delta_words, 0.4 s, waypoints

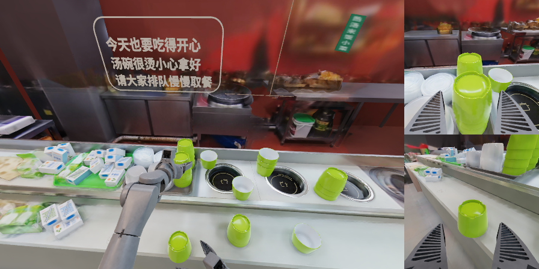R -42 758 284, -62 50 60, 70 1 71, 119. L -114 568 623, 13 49 86, 99 0 -15, 119. Base. Camera 734, 0 54 84, 100 0 0

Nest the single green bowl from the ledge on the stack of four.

R left 40 down 33 away 39 tipaway 1 L left 53 up 47 near 73 tipaway 2 cw 12 tipright 2 open 1 B499500500
